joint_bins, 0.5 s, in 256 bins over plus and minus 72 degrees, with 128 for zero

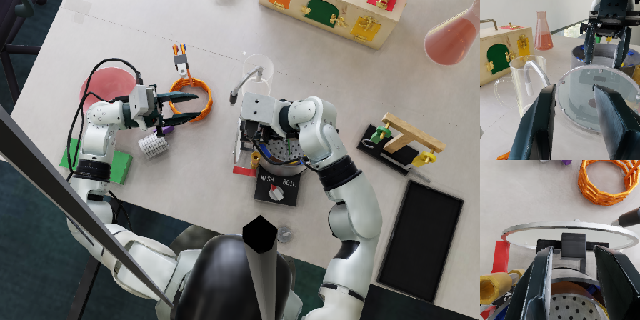R joints -90 -16 53 34 20 34 71, 307 93 132, -15 63 -77, 97 23 0, 30. L joints -12 55 13 12 -50 5 -72, 295 206 160, 53 -85 0, -85 -53 0, 29. Camera 87 24 936, 18 7 -98, 38 -92 0

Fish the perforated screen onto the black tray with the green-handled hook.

138 91 119 103 133 127 136 93 128 128 128 128 128 128 128 92
